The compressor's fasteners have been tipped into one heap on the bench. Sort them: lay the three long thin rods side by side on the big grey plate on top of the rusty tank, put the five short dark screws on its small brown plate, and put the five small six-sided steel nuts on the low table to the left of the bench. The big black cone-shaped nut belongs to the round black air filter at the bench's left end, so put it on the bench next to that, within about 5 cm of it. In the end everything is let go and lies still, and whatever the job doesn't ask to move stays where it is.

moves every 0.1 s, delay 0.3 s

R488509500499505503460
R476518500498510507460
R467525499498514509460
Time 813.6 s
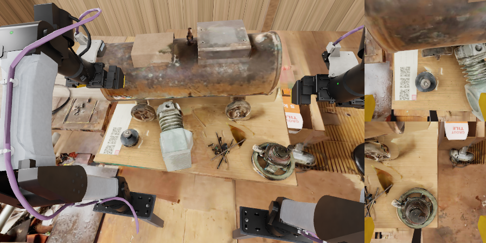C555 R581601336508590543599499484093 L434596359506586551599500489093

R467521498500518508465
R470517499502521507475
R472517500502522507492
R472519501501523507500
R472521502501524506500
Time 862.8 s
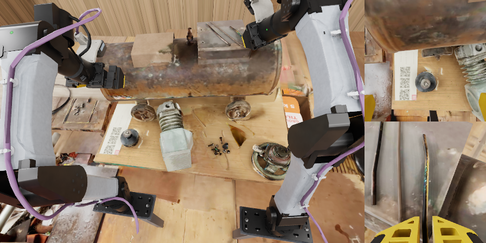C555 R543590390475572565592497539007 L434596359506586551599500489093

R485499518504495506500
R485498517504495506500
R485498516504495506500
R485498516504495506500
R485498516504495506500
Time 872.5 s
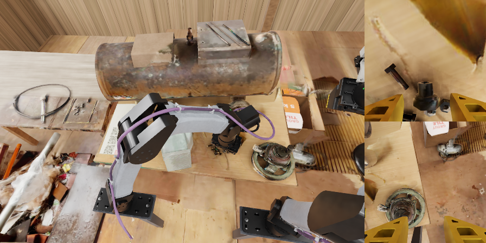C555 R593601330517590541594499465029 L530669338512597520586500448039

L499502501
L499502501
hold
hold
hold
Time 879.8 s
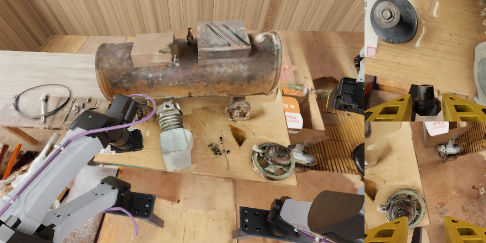C555 R594601330517590541594499465029 L446645331496595532600501509024

L491525518508496499500
L493519519508497499500
L496510519508499499500
L499509518507500499500
L500509516505501499500
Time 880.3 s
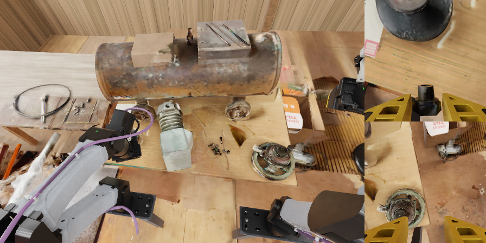C555 R594601330517590541594499465029 L439660330491594532598502521024

L500507513504501500500
L501507512503501500500
L501507512503502500500
L501509511503501500500
L500507510503501500500
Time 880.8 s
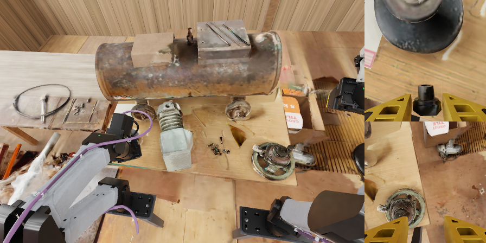C555 R594601330517590541594499465029 L438664333491593536597500522024

L500506510503501499500
L500504510503501499500
L500505509
L501505509
L501504508
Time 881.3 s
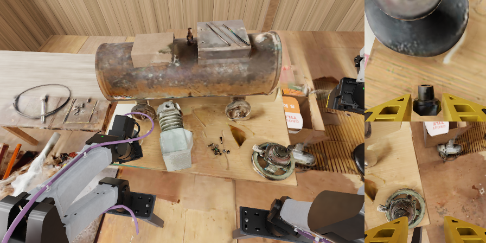C555 R594601330517590541594499465029 L438668333491593536597501522024

L501502508
L501501508
L501500508
L501500507
L502500506
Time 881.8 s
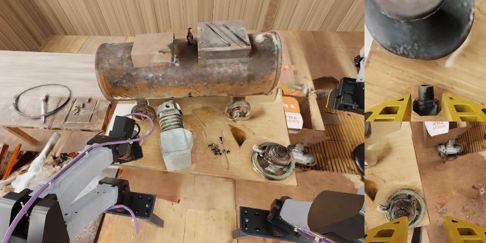C555 R594601330517590541594499465029 L437669334491593537597501522024

L503500504
L502500502
hold
hold
hold
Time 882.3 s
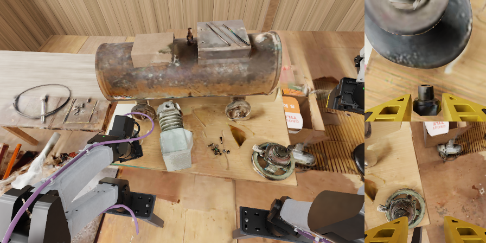C555 R594601330517590541594499465029 L437669336491592538598501522024

hold
L501500499500500500514
L500500499500500500511
L500500499500500500506
hold
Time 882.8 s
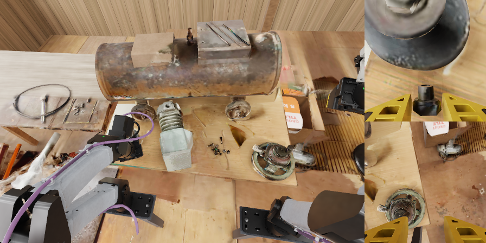C555 R594601330517590541594499465029 L437669336492592538598500521026

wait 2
L501495499
L501490499
L502480497
L502472495
L506460498499501500495
L509454498499501500495
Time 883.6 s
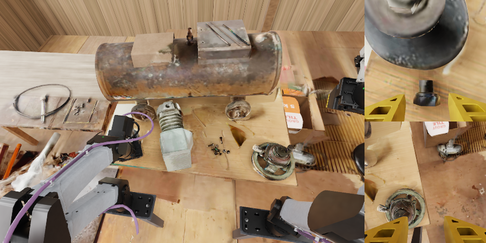C555 R594601330517590541594499465029 L437668336492592539598500521035

L516446497497502499494
L520441495496502498494
L526438496495502498494
L529442495493502499494
L535453497491503500494
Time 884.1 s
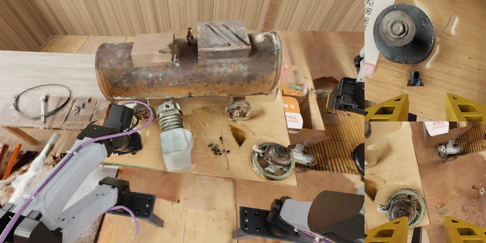C555 R594601330517590541594499465029 L442652337496591542599497516028

L539460500491502501494
L538470502493501501500
L536478504494500502500
L532483505496499502500
L533488506497499502500
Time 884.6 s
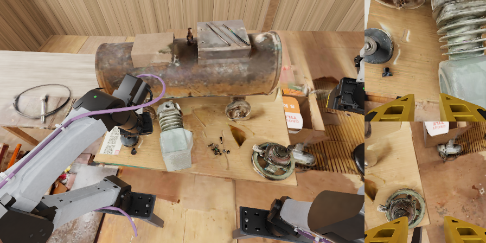C555 R594601330517590541594499465029 L460631340505592538600493504018

L535491507498499502500
L537492507499500502500
L539493507499499502500
L540495506500499502500
L539497505500499502500
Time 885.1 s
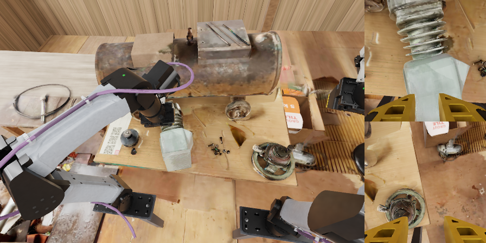C555 R594601330517590541594499465029 L477626342509594533600491498017

L539501505
L539503505501497502500
L540505505501497502500
L540509506501496501500
L540512508502495501500
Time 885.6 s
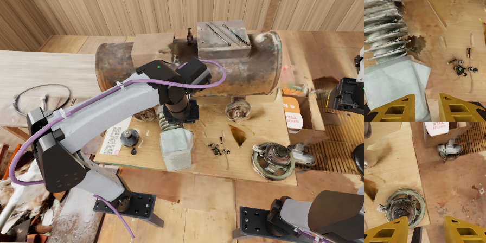C555 R594601330517590541594499465029 L495627343511595529599491494017

L541515509502495500500
L540519510503494500500
L540522511503494499500
L538525512503493499500
L536528513503493499500
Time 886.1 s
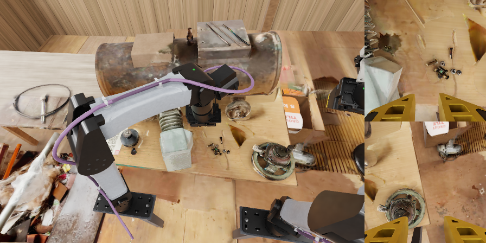C555 R594601330517590541594499465029 L510634343509596526600492494017

L534530514504493499500
L530529513504493499500
L525521512504494499500
L519518510504495499500
L514516509505496499500
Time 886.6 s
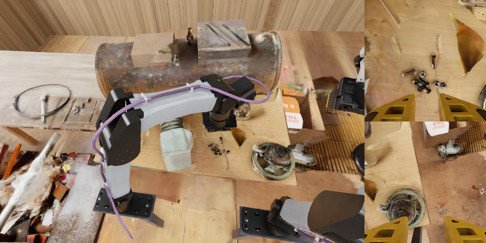C555 R594601330517590541594499465029 L522646345508597525600492499017

L511516508504496499500
L507519506504497501500
L503523503502497503500
L501524502502497504500
L501522502502497504500
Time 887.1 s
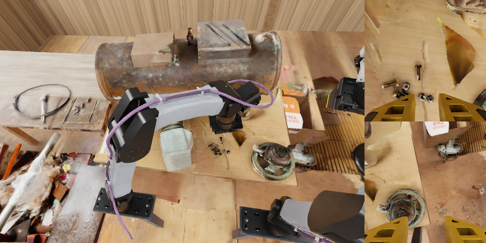C555 R594601330517590541594499465029 L528651347511596527599488502017

L501521502502498504500
L500520502502498504500
L499519501502498505500
L498517501502498505500
L498514501502498505500
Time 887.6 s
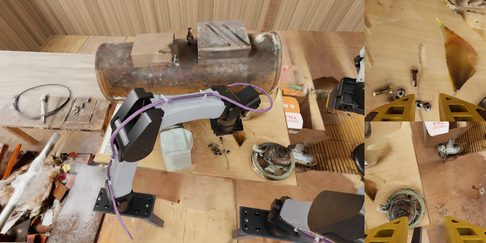C555 R594601330517590541594499465029 L529655347512596527599487503017

L498513501501498505500
L497513501501498505500
L497512501501498505500
L498509501501498504500
L499503501
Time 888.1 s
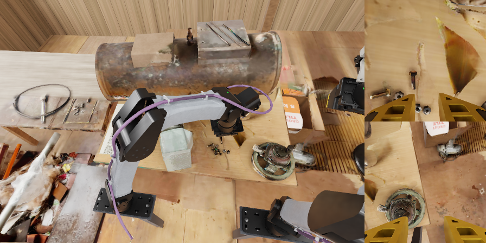C555 R594601330517590541594499465029 L529657347511596527599488503017

hold
L500498501
L501497501
L502497501
L502497501
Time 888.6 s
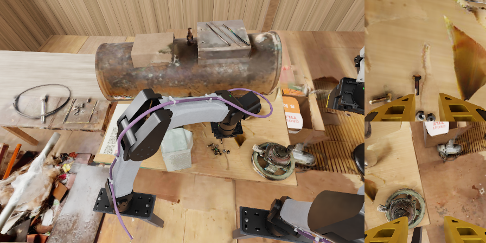C555 R594601330517590541594499465029 L529661348507596528599491505017

L502498500
hold
hold
hold
L497509498499500502500
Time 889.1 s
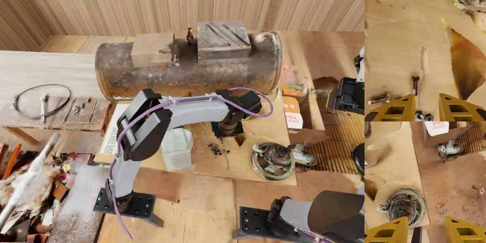C555 R594601330517590541594499465029 L529660348507595529599491505017

L495517497498500504500
L494522496497500505500
L493523496497500505500
L494517496498500504500
L495514496498500503500
L495514496498500503500
L494515496498500504500
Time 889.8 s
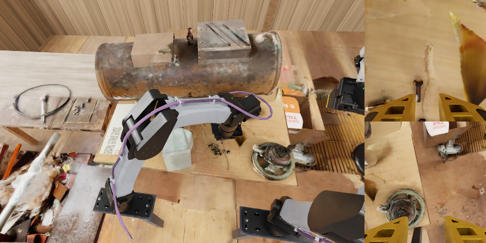C555 R594601330517590541594499465029 L529665348503596527600495505017

L494514497498500503500
L494512497498500503500
L495510497
L495511497
L495511497499500503500
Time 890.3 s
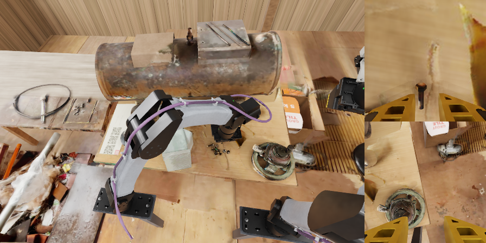C555 R594601330517590541594499465029 L528668347501597525600498505017

L495510497
L495508497
L496506498
L496505498
L496505498
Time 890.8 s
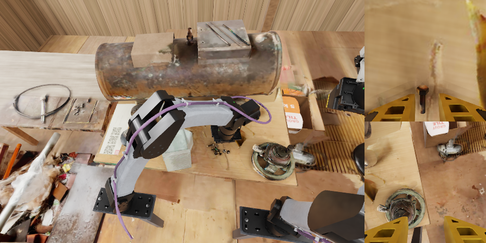C555 R594601330517590541594499465029 L528670347499597525600499505017

L496505498
L496504498
L496504499
L498503499
L499502500
L499502500
L499502500
